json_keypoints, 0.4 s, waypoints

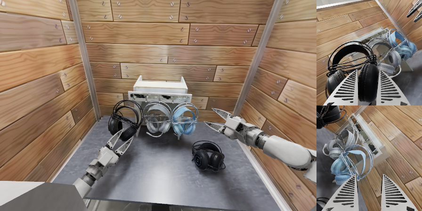R 330 -255 315, 89 41 -17, 38 -49 79, 69. L 298 197 199, 87 -45 21, -28 -79 -55, 57. Base. Camera -239 27 685, 88 0 -48, 1 -100 2
{"right": {"points": [222.6, -304.0, 335.4, 313.2, -233.2, 279.6, 346.6, -276.2, 349.4]}, "left": {"points": [194.2, 250.8, 173.7, 287.8, 166.5, 177.4, 309.0, 226.9, 219.9]}, "base": [0.0, 0.0, 0.000]}

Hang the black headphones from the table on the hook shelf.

{"right": {"points": [222.5, -303.9, 335.3, 313.1, -233.0, 279.1, 346.8, -276.6, 349.7]}, "left": {"points": [206.0, 252.1, 172.7, 304.4, 182.7, 188.3, 314.7, 212.0, 209.0]}, "base": [-0.1, 0.0, 0.000]}
